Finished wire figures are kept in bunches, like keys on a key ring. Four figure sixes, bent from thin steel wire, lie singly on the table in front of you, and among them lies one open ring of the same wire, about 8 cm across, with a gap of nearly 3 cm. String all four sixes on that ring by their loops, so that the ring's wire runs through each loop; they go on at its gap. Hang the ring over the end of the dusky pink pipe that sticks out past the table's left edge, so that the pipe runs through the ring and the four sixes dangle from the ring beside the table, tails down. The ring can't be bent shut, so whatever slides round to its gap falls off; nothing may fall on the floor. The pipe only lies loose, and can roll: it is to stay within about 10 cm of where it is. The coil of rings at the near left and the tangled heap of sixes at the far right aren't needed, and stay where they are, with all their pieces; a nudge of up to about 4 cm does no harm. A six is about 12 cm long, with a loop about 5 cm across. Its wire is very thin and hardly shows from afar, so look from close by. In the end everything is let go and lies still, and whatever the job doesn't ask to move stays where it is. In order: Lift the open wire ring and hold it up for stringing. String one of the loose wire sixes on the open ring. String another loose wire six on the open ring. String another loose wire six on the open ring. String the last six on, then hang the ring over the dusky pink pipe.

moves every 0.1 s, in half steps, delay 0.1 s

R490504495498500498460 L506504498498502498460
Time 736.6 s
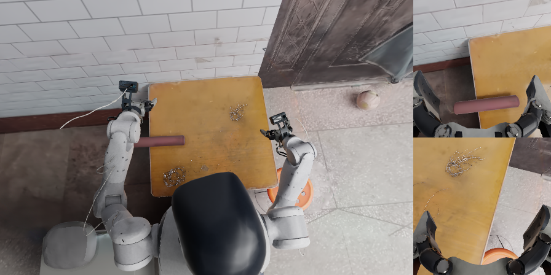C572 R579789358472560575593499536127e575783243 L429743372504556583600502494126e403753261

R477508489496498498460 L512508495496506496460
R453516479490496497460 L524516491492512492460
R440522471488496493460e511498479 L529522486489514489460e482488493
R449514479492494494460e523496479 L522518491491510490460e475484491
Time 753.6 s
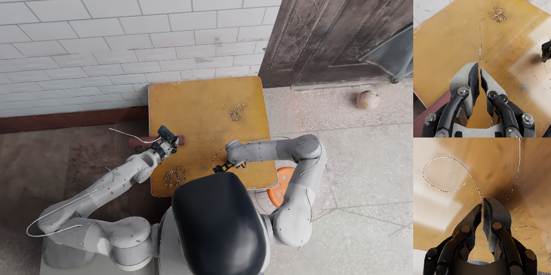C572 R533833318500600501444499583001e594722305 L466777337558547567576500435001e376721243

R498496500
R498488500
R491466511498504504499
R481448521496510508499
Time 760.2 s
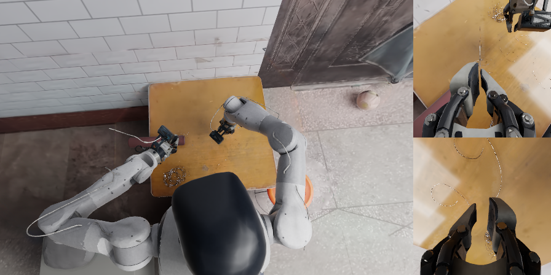C572 R522819357484598489429496570015e571712312 L466777337558547567576500435001e376721243

R536516500507478490500
R528516498505482490500
R520518503508478492500
R522520499508478492500
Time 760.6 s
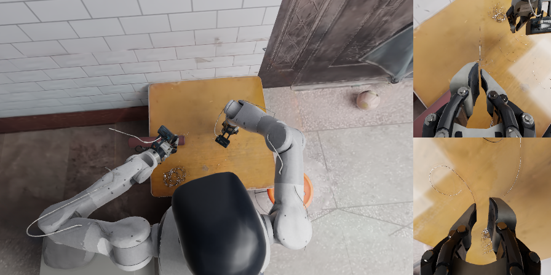C572 R528823358492599494417497556015e568709312 L466777337558547567576500435001e376721243

R514512497504488496500e484490501
R508512498504490496500e480490501
R510512503506488494500
R510514499504486494500
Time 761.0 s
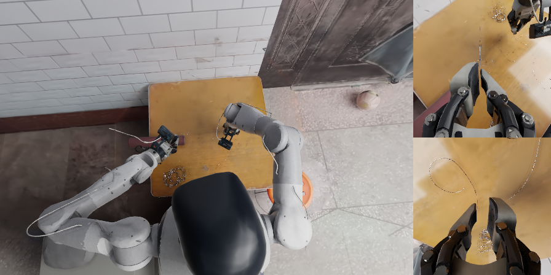C572 R530826358496600497412498547015e566708313 L466777337558547567576500435001e376721243

R508514498502488496500
R506512496502492498500
R504512498502492498500
R504514498502490496500
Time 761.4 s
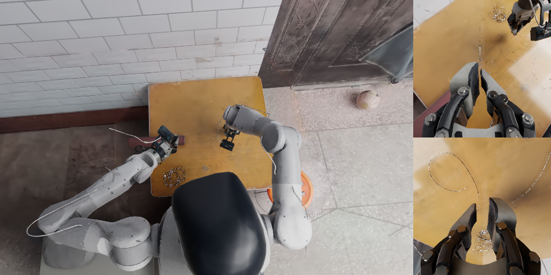C572 R532828358498600499408499540015e564709313 L466777337558547567576500435001e376721243

R502510498502494496500
R502506498
hold
hold
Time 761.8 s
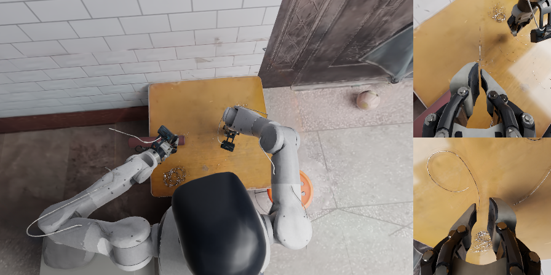C572 R532829358500600501407500537015e563709313 L466777337558547567576500435001e376721243

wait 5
R502506500
R506516502
R506516504
R502512502
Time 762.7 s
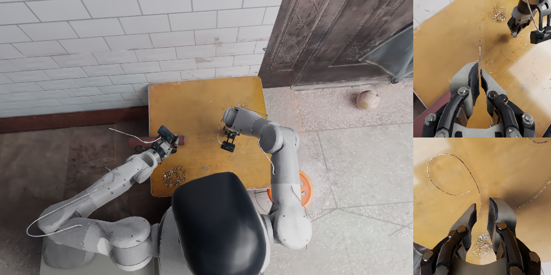C572 R532831358500600500407500537015e563711313 L466777337558547567576500435001e376721243

R500508502
R500510502
R500508504
R500506504
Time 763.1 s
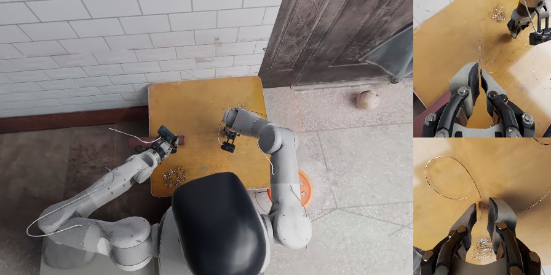C572 R532833358500600500407500538015e563712313 L466777337558547567576500435001e376721243

R500506500500500500485
R502504500500500500485
R500504498500500500493
hold
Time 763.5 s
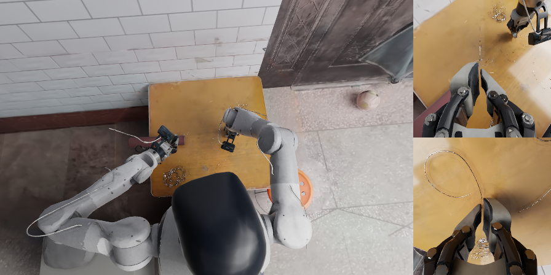C572 R532833359500600500407500538001e563713313 L466777337558547567576500435001e376721243

hold
hold
R502490498
R500480498
R496462500498506502500
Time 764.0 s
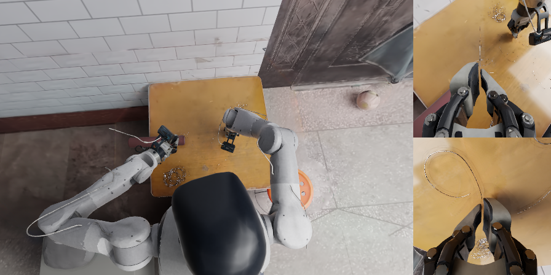C572 R533833358500600500407500537001e563712313 L466777337558547567576500435001e376721243

R490452503498510504500
R482442503494516506500
R474436499492524508500
R466434500491530513500
